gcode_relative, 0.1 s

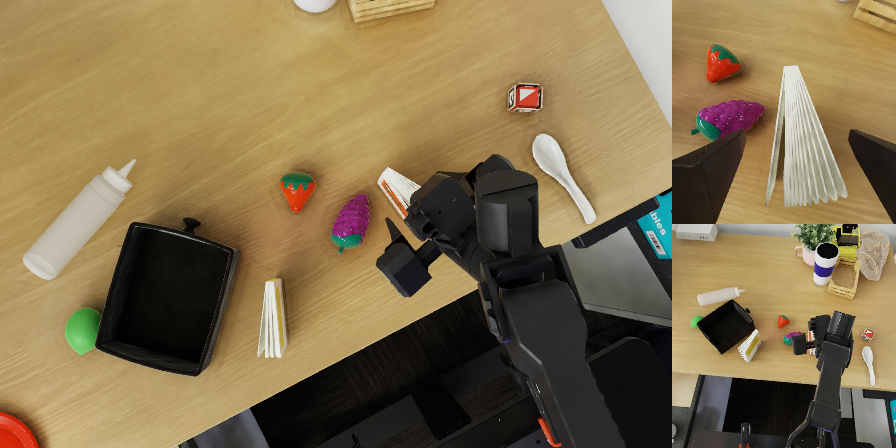R 496 -84 84, 62 15 -77, 23 -97 0, 80. Camera 484 36 858, 5 -2 -100, -48 -88 0

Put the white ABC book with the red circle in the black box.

G91 G1 X-0.8 Y-0.1 Z0.2 A0.0 B0.0 C0.0 S79.7
